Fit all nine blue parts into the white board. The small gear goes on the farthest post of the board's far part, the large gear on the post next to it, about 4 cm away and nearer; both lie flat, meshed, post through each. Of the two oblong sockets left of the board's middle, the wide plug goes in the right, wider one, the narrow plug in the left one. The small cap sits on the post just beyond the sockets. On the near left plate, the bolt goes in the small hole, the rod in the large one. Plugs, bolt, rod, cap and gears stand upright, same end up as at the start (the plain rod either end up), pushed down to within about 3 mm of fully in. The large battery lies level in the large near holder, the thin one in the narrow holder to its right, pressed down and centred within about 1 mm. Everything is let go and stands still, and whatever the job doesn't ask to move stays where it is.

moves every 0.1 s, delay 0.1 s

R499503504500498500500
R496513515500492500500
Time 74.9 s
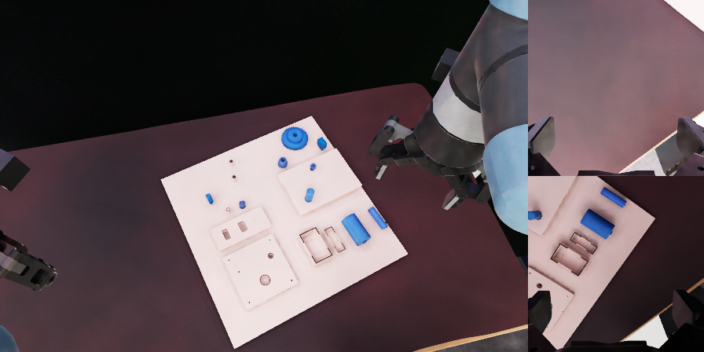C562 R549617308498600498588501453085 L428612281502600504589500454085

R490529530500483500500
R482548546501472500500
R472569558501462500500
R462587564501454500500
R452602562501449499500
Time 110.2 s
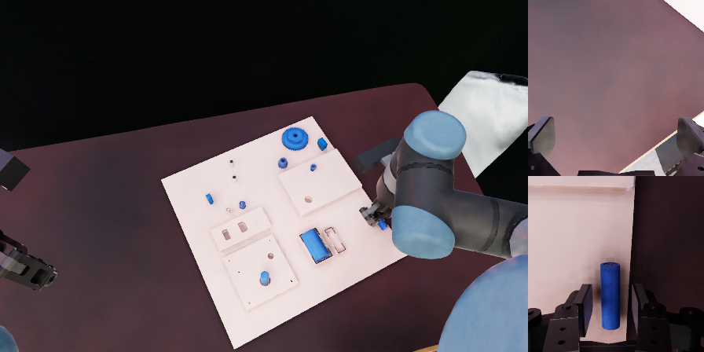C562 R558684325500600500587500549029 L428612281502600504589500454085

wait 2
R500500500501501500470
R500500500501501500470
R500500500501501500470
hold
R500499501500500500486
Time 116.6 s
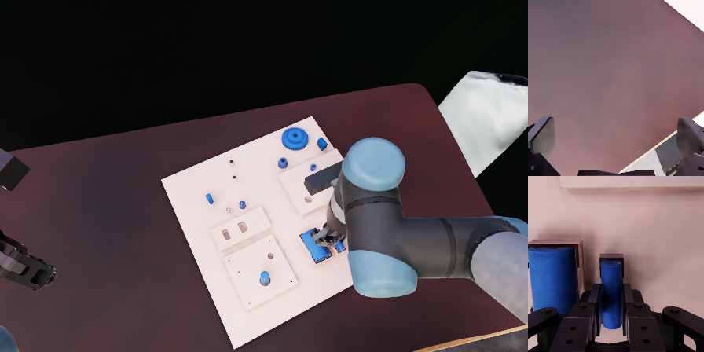C562 R535682313500600500589500545013 L428612281502600504589500454085

hold
hold
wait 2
R500500501500500500514
R500500501500500500509
R500500501500500500509
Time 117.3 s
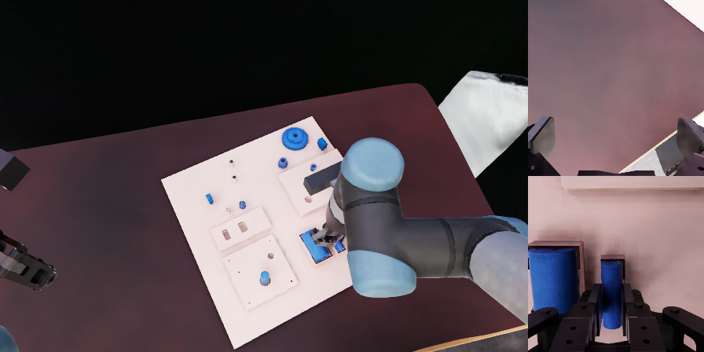C562 R535682313500600500589500545013 L428612281502600504589500454085

R500500500500500500509
R500494500
R500488500
R500487500
R500488500
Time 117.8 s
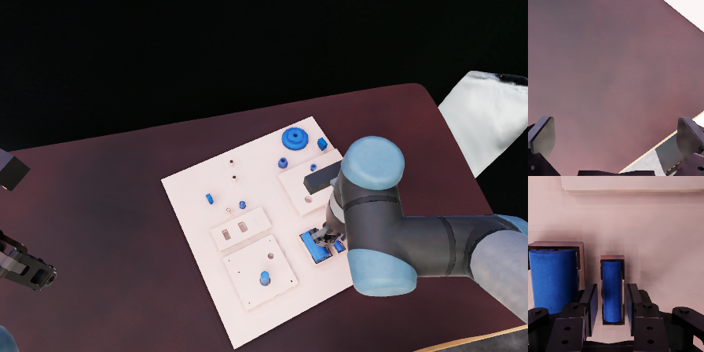C562 R535681313500600500589500545022 L428612281502600504589500454085

R500492500
R500495500
R500497499
hold
hold
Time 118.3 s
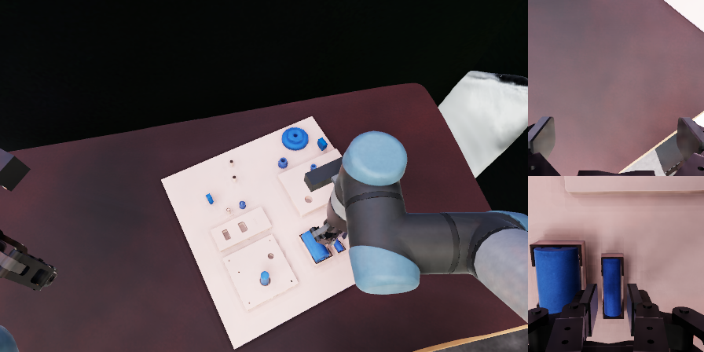C562 R535679313500600500589500545022 L428612281502600504589500454085

hold
hold
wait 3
R499499509
R495496533
R489492565
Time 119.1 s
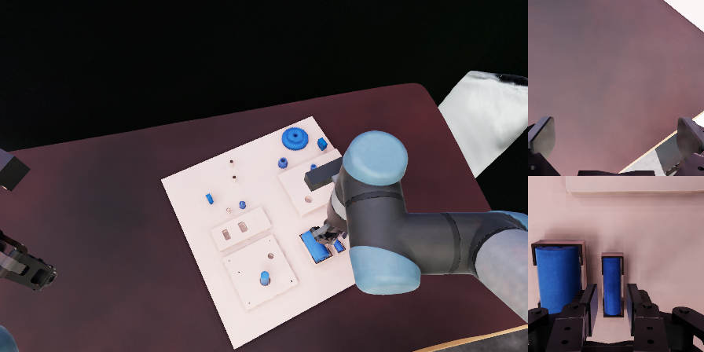C562 R534678314500600500589500545022 L428612281502600504589500454085

R482491595
R476493615
R473498616
R476502598
R482503568
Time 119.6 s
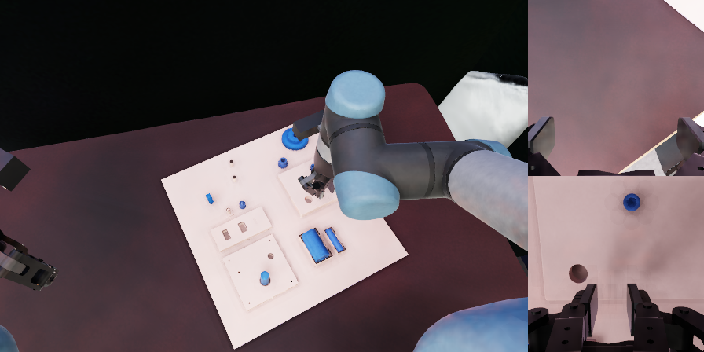C562 R529676340500600500589500545022 L428612281502600504589500454085

R489504541
R494503522
R497502511
R499502505
R499502503
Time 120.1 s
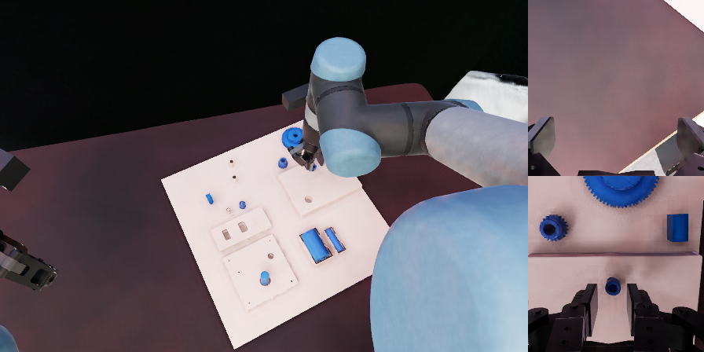C562 R526676353500600500589500545022 L428612281502600504589500454085

R500501501
hold
hold
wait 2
R500502500500499500505
R500503500500499500505
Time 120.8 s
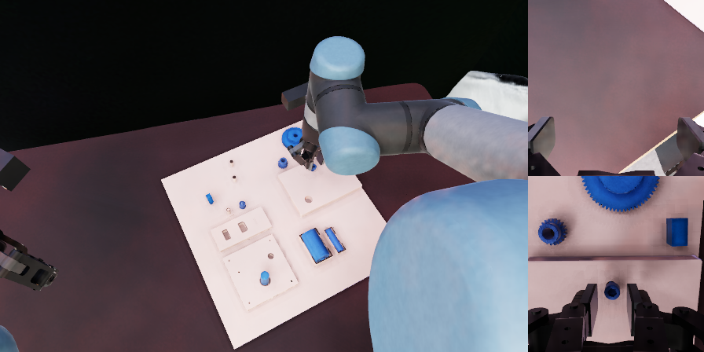C562 R526677354500600500589500545022 L428612281502600504589500454085

R500505500500500500505
R500506499500500500505
R500506499
R500506499
R500506499
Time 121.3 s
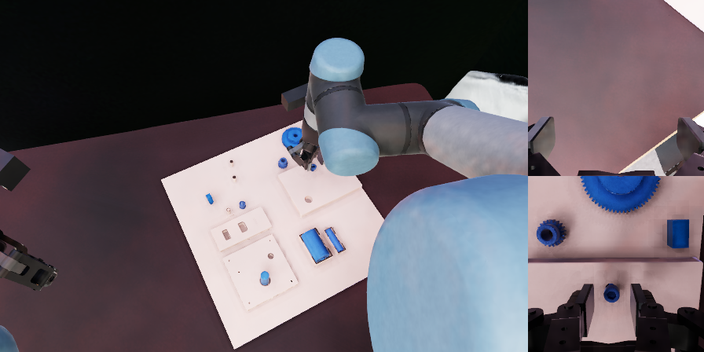C562 R526678354500600500589500545027 L428612281502600504589500454085

R500506499
R500506498
R500506498
R500505498
R500505498
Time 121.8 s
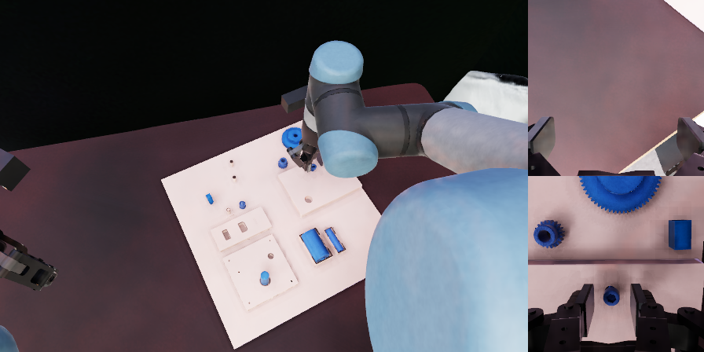C562 R526679354500600500589500545027 L428612281502600504589500454085

R500505498
R500506498
R500506498
R500505499
R500504499
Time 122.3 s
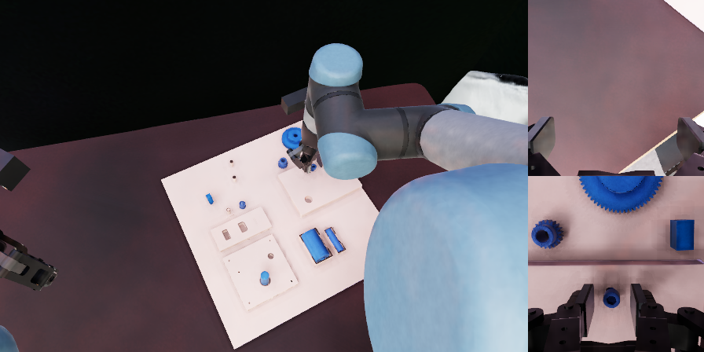C562 R526680354500600500589500545027 L428612281502600504589500454085

R500503499
R500502498
R500502498
R500502498
R500501499
hold
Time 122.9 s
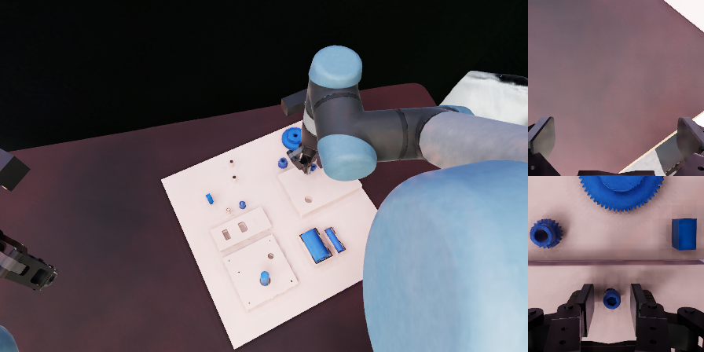C562 R526681354500600500589500545027 L428612281502600504589500454085

hold
hold
R500500500500500500473
R500500500500500500473
R500500500500500500473
hold
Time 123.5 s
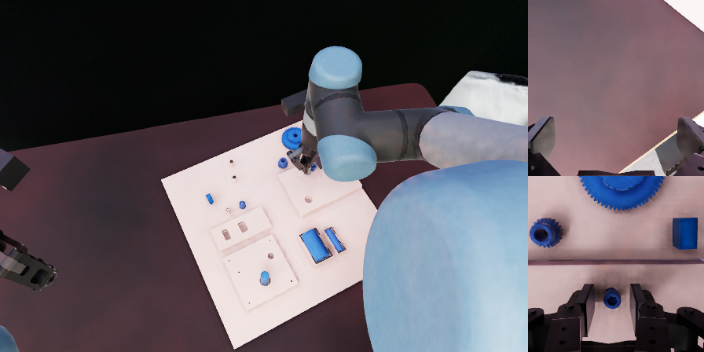C562 R526681354500600500589500545019 L428612281502600504589500454085

R500500500500500500488
R500500500500500500489
R500494500500500500489
R500488500
R500482500
R500478501
R500481501
